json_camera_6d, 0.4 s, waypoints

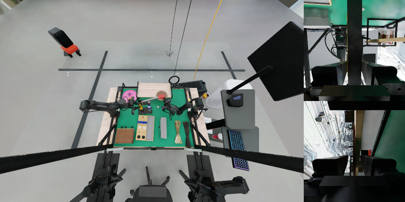R 137 -25 970, -49 -80 36, 0 41 91, 27. L -122 48 892, 98 0 21, -9 -91 41, 25. Camera 1024, 0 -41 -91
{"right": {"position": [0.137, -0.025, 0.970], "rotation": [0.873, -0.446, 0.197, 0.003, 0.410, 0.912], "gripper": 0.027}, "left": {"position": [-0.122, 0.048, 0.892], "rotation": [-0.188, 0.419, 0.889, -0.088, -0.908, 0.409], "gripper": 0.025}}

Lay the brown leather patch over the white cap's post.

{"right": {"position": [0.136, -0.025, 0.970], "rotation": [0.874, -0.444, 0.197, 0.003, 0.410, 0.912], "gripper": 0.000}, "left": {"position": [-0.123, 0.048, 0.892], "rotation": [-0.189, 0.418, 0.888, -0.088, -0.908, 0.409], "gripper": 0.012}}
